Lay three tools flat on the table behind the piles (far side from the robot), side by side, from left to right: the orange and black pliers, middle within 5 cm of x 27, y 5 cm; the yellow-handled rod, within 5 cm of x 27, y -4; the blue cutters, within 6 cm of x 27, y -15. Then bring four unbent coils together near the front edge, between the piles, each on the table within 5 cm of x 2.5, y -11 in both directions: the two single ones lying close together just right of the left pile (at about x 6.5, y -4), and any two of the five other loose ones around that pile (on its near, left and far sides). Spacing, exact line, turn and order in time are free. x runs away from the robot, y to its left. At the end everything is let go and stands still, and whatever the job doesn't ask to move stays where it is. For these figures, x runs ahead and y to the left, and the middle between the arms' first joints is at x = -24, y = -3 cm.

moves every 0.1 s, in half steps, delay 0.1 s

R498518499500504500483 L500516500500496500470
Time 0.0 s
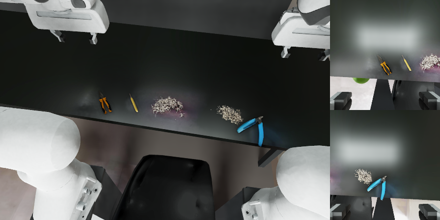C557 R592601359501600503599499489079e578519242 L439605378501600499599499489078e424518264

R497534497500508500483 L500534500500492500470
R495570495498518500500 L500566500500482500485
R492600492498524500506 L500596500500476500507
R489636490498534500500 L501632498498466500500
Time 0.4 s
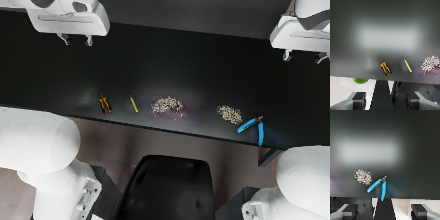C557 R592607358501600503599499483061e578517245 L439610378501600500600499494049e425517267

R487662489498540500500 L501656498498460500500
R488680486497544503500 L502676500498454500500
R490690486495546503500 L500686500496452501500
R493690489495548503500 L500686502496452501500
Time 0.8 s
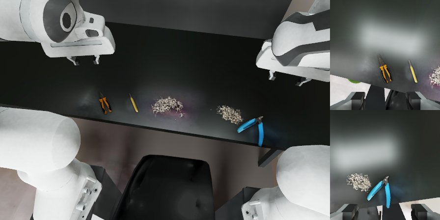C557 R590630357501600503594500465061e579514259 L439632377501600502599499513047e428514281

R494688493495548503500 L500684502494452501500
R495668497495542503500 L503664503494458501500
R496650499495536503500 L503646505494462499500
R496620501495528503500 L504618507496472499500
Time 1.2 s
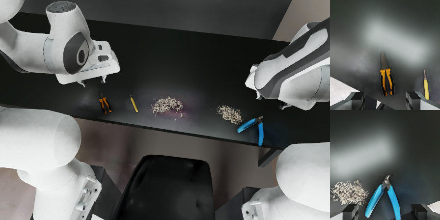C557 R589654355501600502584500446061e582513285 L438654376500600501594499534047e431513306

R497598505497524503500 L503596512496476501500
R498574509499518502500 L503574514498484500500
R500558510499512502500 L501560514498488500500
R500538508500508500500 L503542512500492500500
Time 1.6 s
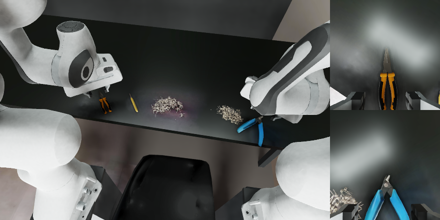C557 R589666355500600500578500438061e586516302 L438665376500600500590500543047e431516323

R498524507 L504528509
R495514505 L506518507
R495508503 L505512505
R497504503 L505510505
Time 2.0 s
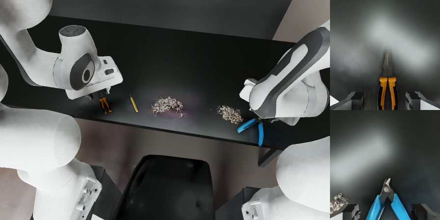C557 R589668355500600500578500437061e587518307 L438667377500600500590500544047e431518328

R499504502 L503510503
R498504500 L503508503
R500504500 L500506502
hold
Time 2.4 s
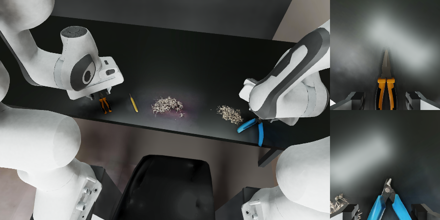C557 R589668355500600500577500436061e587519308 L439668377500600500590500545047e432519329

hold
hold
hold
hold
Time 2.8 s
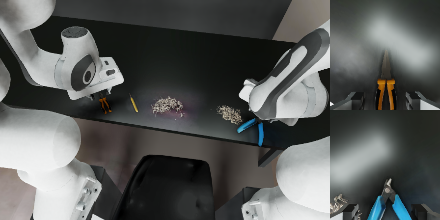C557 R589669356500600500577500436061e587519309 L439669377500600500589500545047e432519330

R498512499 L503508497
R496524499 L505520497
R495536497 L505532497
R496544499 L503542495
R498544500 L501542498
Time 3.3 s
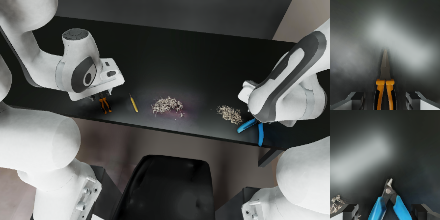C557 R589672355500600501577500436061e587521313 L439671377500600501590500544047e432521333

R500540502 L500540500
R500534502 L500534502
R500526502 L501528504
R500518502 L501520504
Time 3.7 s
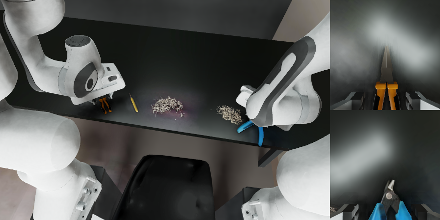C557 R588677355500600500577500437061e586524319 L439676376500600500590500544047e434524339

R500510502 L501512504
R500506502 L500508502
L500504502
R500502502 L500504502
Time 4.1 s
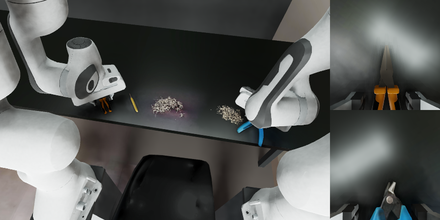C557 R589678355500600500577500437061e586526321 L439678377500600500590500544047e434525341

L502504501
R500504500 L502504500
L500504500
R500504500 L500504500
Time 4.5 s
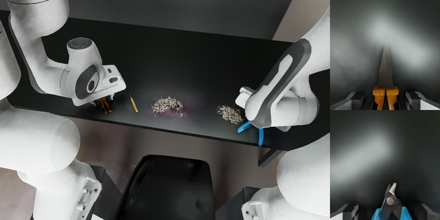C557 R589679355500600500577500437061e586526321 L440678377500600500590500544047e434526341

hold
R500504500 L500504500
hold
hold
